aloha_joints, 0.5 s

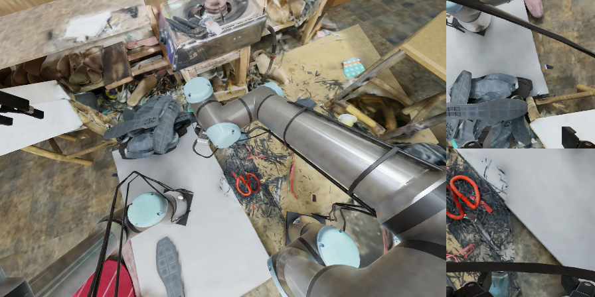R joints 130 -78 103 -113 -90 45, 324 130 201, -2 -2 -100, 8 100 -3, 88. L joints 127 -114 93 -78 -93 17, 190 608 504, 16 6 -98, -34 94 0, 88. Camera 73 -4 802, 33 15 -93, 18 -98 -9
[2.225, -1.994, 1.627, -1.367, -1.625, 0.303, 1.00, 2.267, -1.365, 1.802, -1.969, -1.576, 0.779, 1.00]

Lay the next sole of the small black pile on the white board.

[2.225, -1.994, 1.627, -1.367, -1.625, 0.303, 1.00, 1.927, -1.171, 1.658, -1.954, -1.621, 0.730, 1.00]
